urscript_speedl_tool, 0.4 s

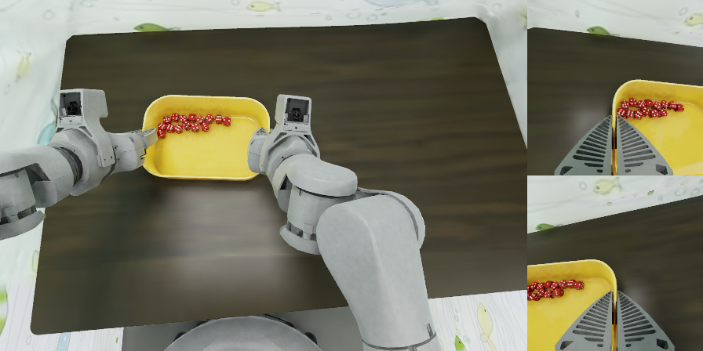R 16 599 268, -14 80 59, 98 18 -1, 4. L -216 602 267, 16 82 56, 98 -18 -2, 4. Base. Camera 637, 2 96 29, 100 -2 0

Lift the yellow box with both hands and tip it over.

speedl(in_tool([0.021, 0.006, -0.032, 0.12, 0.00, 0.07]), a=5) # right
rq_move(250) # right
speedl(in_tool([0.038, 0.024, -0.047, 0.08, 0.12, 0.10]), a=5) # left
rq_move(255) # left
set_base([0.000, 0.000, 0.000])
